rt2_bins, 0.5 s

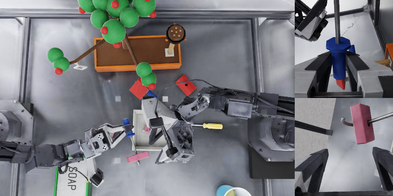R -56 -38 215, -61 50 -62, 78 25 -58, 57. L 7 33 185, 39 -92 -1, 16 8 -98, 13. Camera -6 -5 883, 14 -2 -99, 0 -100 2

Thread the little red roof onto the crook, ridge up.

0 175 85 90 144 112 34 0 124 125 109 103 195 124 255
